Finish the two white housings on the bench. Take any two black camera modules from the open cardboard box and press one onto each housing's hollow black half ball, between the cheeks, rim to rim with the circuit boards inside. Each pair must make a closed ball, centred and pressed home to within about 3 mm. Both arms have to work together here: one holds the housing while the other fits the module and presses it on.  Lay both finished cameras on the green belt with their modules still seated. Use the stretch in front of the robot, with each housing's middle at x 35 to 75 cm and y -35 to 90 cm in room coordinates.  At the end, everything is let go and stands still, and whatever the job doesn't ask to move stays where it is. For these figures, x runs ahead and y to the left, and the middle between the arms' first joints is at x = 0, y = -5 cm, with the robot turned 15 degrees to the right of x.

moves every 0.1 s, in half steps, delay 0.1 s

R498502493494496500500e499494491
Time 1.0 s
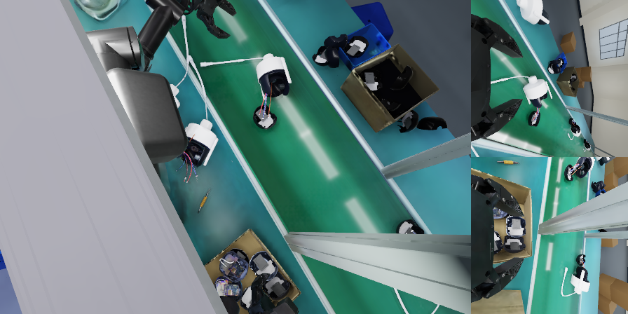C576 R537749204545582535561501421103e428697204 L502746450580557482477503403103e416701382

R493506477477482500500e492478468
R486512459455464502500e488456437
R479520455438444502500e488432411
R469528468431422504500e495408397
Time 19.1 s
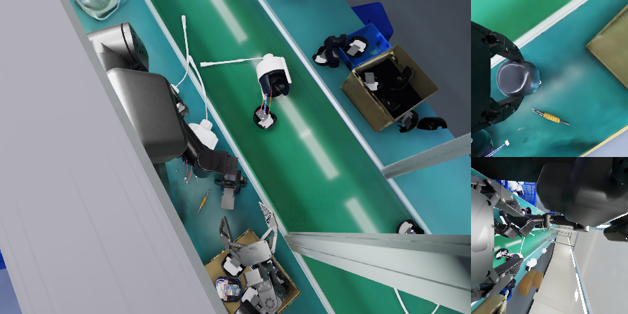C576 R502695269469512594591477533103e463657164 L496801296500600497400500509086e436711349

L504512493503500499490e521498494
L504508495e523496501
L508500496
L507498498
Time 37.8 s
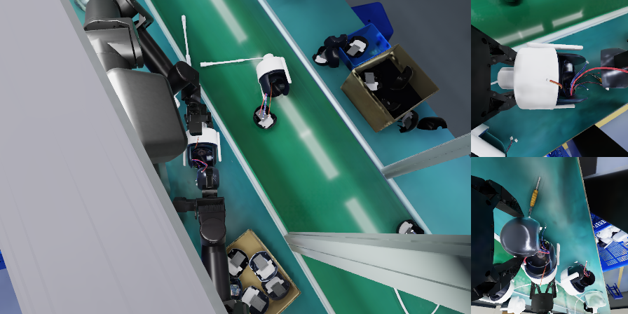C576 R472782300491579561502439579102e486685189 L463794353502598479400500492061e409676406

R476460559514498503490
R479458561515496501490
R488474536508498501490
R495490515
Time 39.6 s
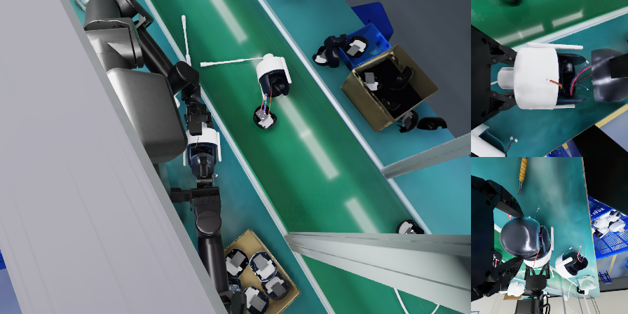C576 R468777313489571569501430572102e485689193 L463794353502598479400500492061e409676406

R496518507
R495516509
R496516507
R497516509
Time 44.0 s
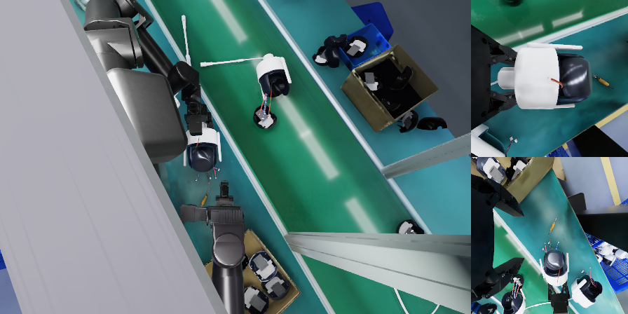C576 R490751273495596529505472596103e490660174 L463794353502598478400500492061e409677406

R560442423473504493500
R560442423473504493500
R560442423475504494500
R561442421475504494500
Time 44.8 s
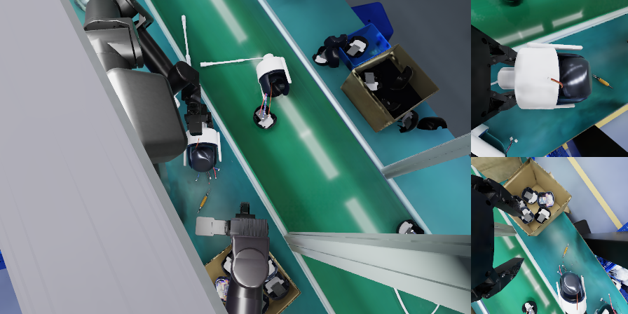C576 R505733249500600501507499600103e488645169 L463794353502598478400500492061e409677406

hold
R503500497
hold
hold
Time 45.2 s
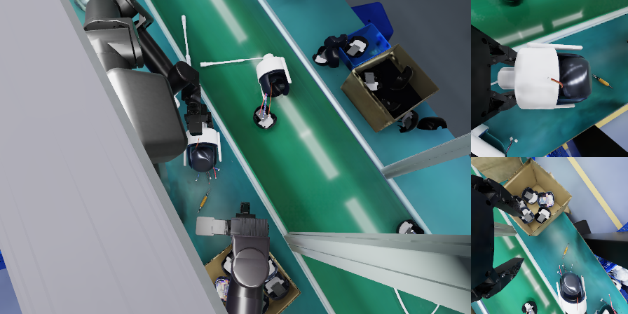C576 R506733249500600500507500600103e489646169 L463794353502598479400500492061e409676407

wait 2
L519460494
L540422488
L569428483
L581454485
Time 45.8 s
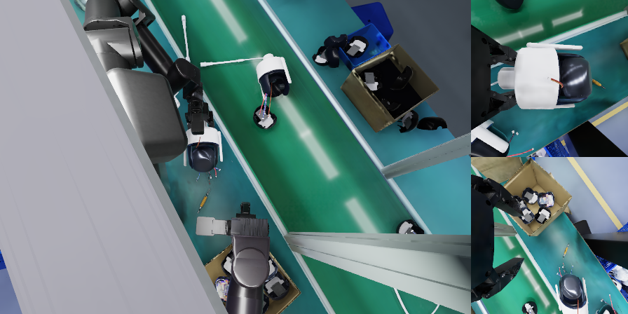C576 R506733249500600500507500600103e489646169 L466786351500598478400498492061e410675408

L558476490
L563484483
L567492483
L558494486
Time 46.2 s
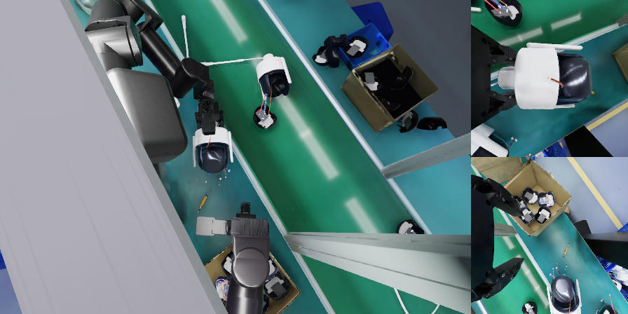C576 R506733249500600500507500600103e489646169 L477781349500598478400499492061e415679406

L559498488501498496490
L564502486
L556498485
L561496487499498496490
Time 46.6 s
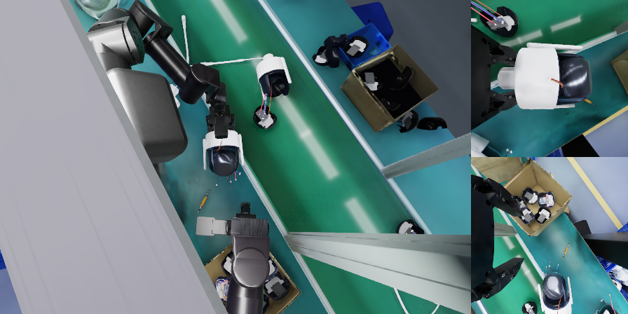C576 R506733249500600500507500600103e489646169 L488781346501598479400499492061e422686401

L566502486
L555500487
L560496486501498498490
L566500485
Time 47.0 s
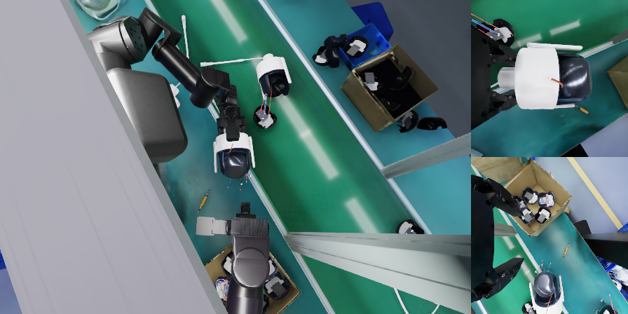C576 R506733249500600500507500600103e489646169 L497781344501598479400499491061e428690398

L558498486
L561496487
L566500485501498498490
L557496488
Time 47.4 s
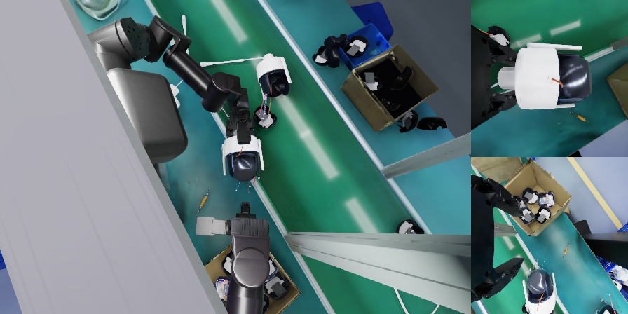C576 R506733249500600500507500600103e489646169 L507782341501598479401499490061e436694393

L560494486
L566500486
L555496487
L558494484499498497490
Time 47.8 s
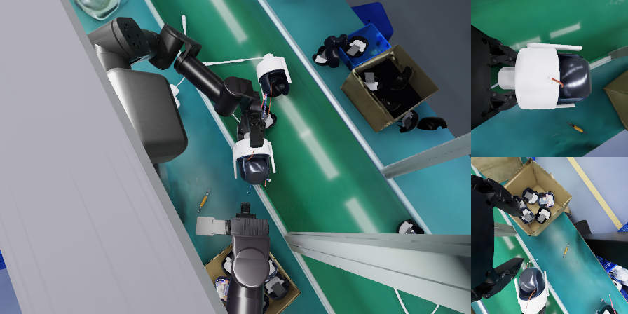C576 R506733249500600500507500600103e489646169 L518782338502598479401500489061e444696388

L566500485
L555496487
L558496486
L565504482500498500490
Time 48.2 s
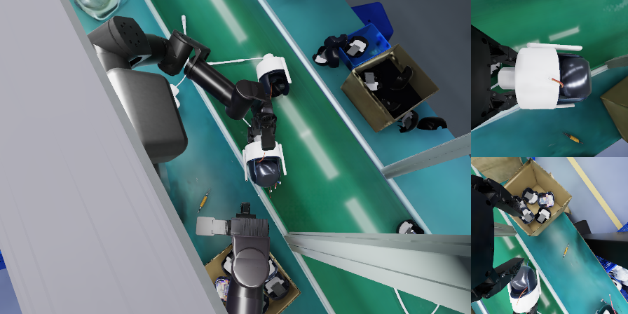C576 R506733249500600500507500600103e489646169 L527783336502598479401500488061e452696383

L553500486
L544510488
L537528491
L535530491
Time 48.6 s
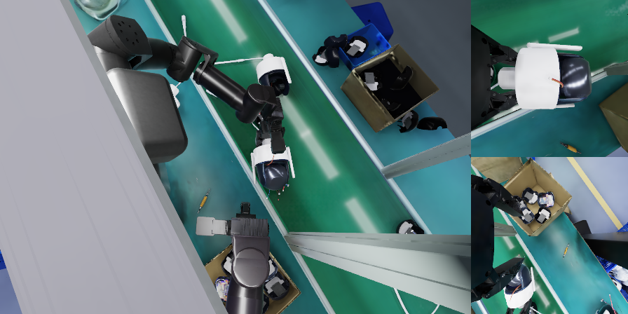C576 R506733249500600500507500600103e489646169 L536786333502598479401500488061e459696377

L524514491
L516512495
L513518498
L513518498
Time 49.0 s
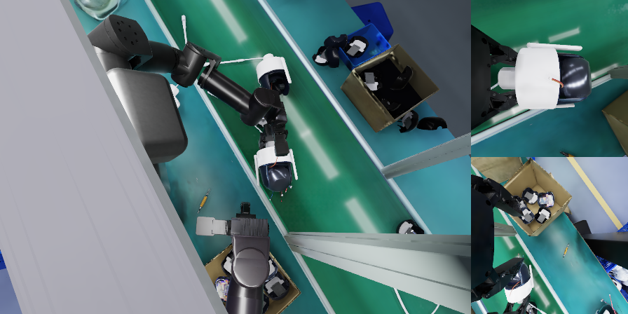C576 R506733249500600500507500600103e489646169 L539790332502598479401500488061e463696373

L511514498
L510512497
L510512497
L508512496
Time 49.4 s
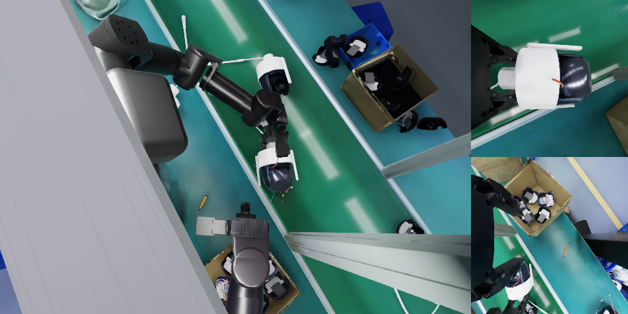C576 R506733249500600500507500600103e489646169 L540793332503598479401500487061e464696371

L508512496
L506508496
L503504497
hold
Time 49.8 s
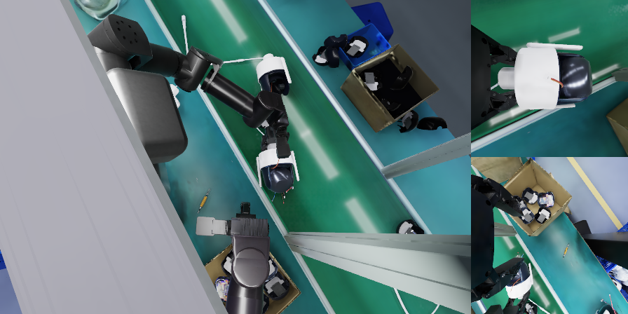C576 R506733249500600500507500600103e489646169 L542795332503598479401500487061e466696369

hold
hold
hold
hold
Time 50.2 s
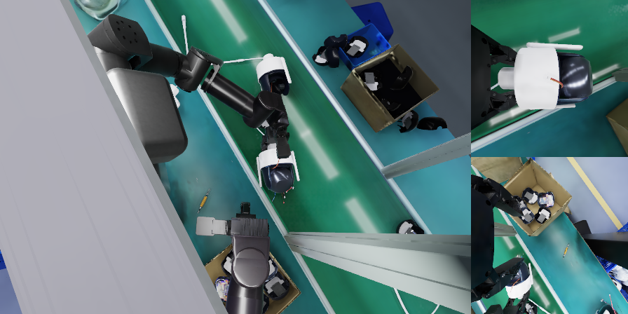C576 R506733249500600500507500600103e488646169 L542796332503598479401500487061e466696369

hold
R506514489498502499500e496500499
R517554462494506500500e492504497
R520604416487508502500e485510495
R506644363477508505500e479514493
R480662316470506509500e475514492
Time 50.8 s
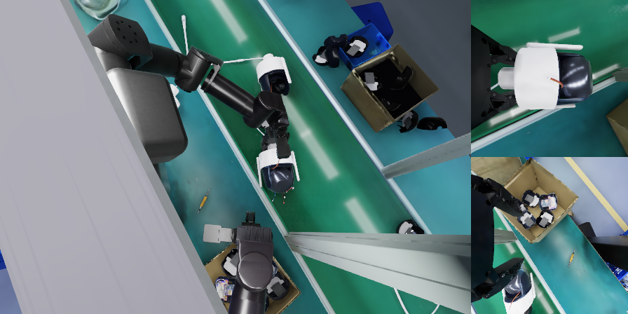C576 R511747238501600495510505599103e487647168 L542796332503598479401500487061e466696369

R446658285466500514500e473512491
R420630281465496516500e475510492
R415594308469494517500e479506493
R433552374478494514500e489504496
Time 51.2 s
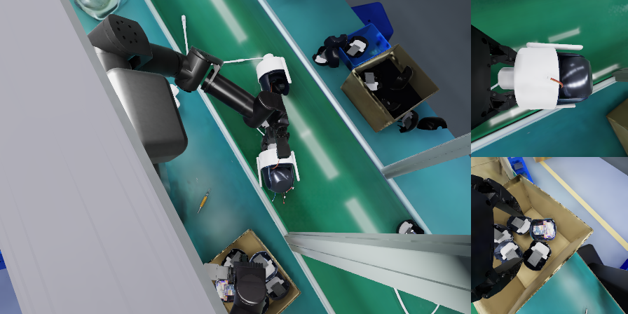C576 R502775198495596473508528596103e482649167 L542796332503598479401500487061e466696369

R469520447492498506500e494502498
R490506492
hold
hold
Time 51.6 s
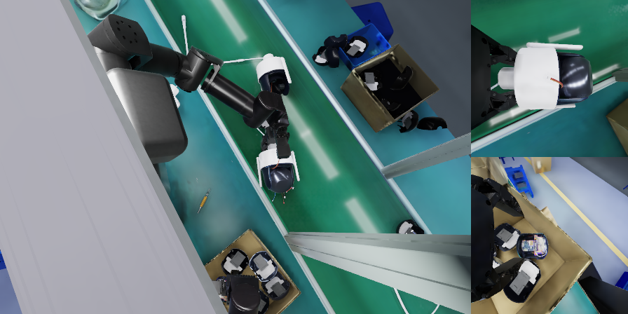C576 R496780187491594467505534594103e481650167 L542796332503598479401500487061e466696369

hold
hold
R499502497500500500460
R500504494500500500460
R501506492500500500460
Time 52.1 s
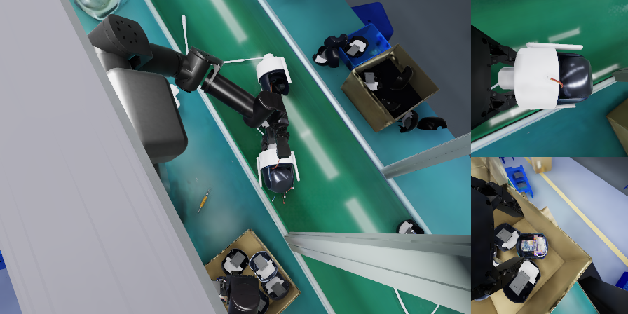C576 R496780187492594467505534594092e481650167 L542796332503598479401500487061e466696369

R501508492500500500460
R499504496500500500466
R497504497499498502476
R497506497499498502487
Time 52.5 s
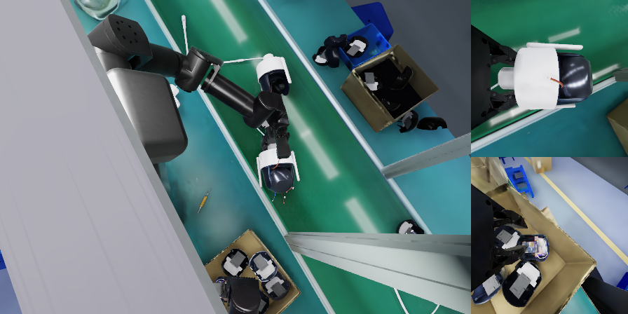C576 R497781185492594467505534594043e481650167 L542796332503598479401500487061e466696369

R499508496500500500495
R499508496
R497504495
R497504497
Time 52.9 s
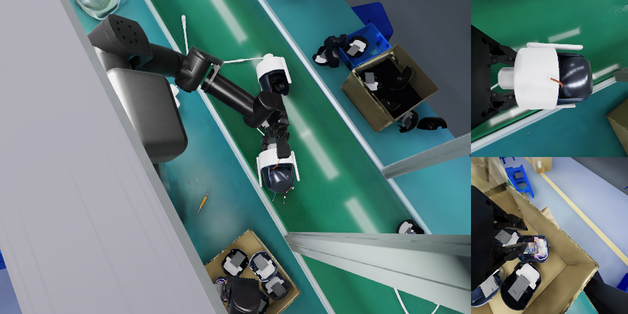C576 R497782184492594467505534594035e481651167 L542796332503598479401500487061e466696369

R497506495
R498508493
R496508492
R497506497
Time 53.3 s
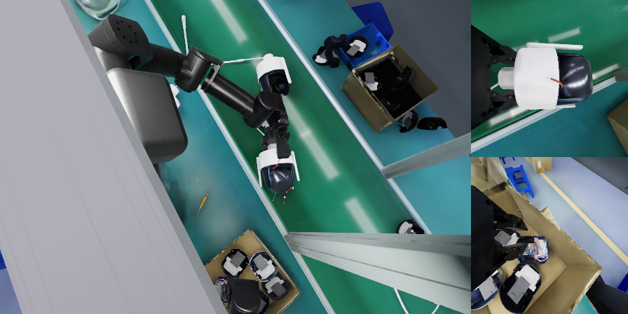C576 R497783183492594466505534594035e481651167 L542796332503598479401500487061e466696369

R497506497
R497508497
R497508495
R496508494
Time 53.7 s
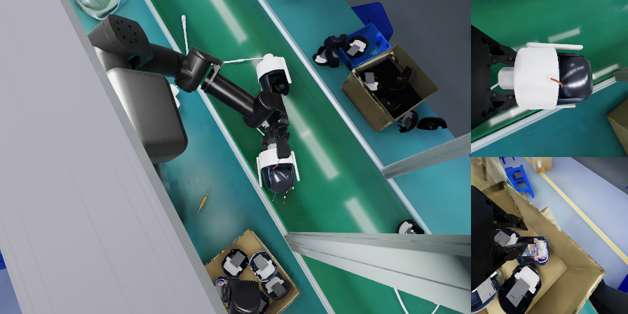C576 R497784182492594466505534594035e481652167 L542796332503598479401500487061e466696369

R497506497
R496506499
R496508499
R495510496
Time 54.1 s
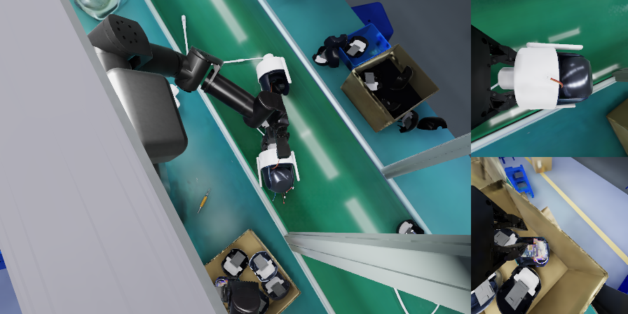C576 R497785182492594466505534594035e481652167 L542796332503598479401500487061e466696369

R495510496
R496506499
R496506499
R496508499
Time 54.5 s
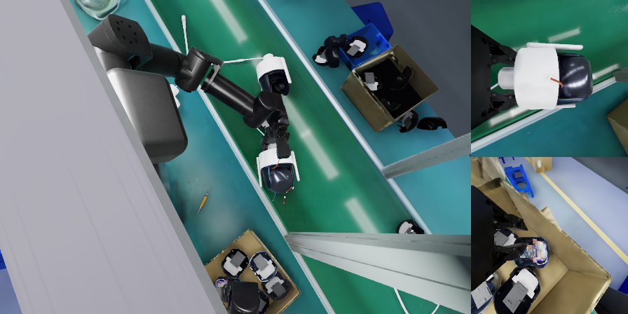C576 R497787181492594466505534594035e481653167 L542796332503598479401500487061e466696369

R494510498
R496510499
R496506499
hold
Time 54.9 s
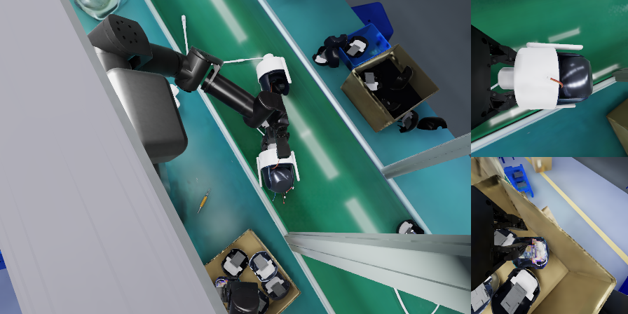C576 R497788181492594466505534594035e481654168 L542796332503598479401500487061e466696369

hold
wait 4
R500500500500498500466
R499500502500498500466
R499500502500500500475
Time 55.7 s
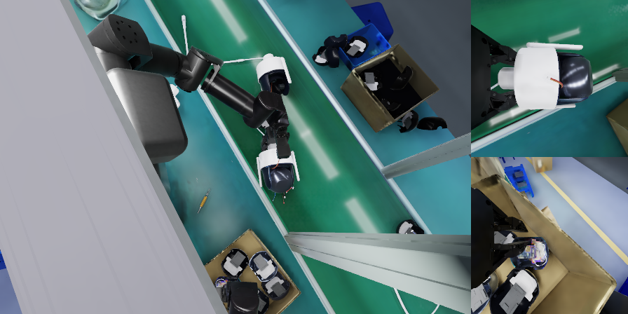C576 R496788181492594466504534594016e481654168 L542796332503598479401500487061e466696369

R499500502500500500493
hold
hold
L500500500500500500540
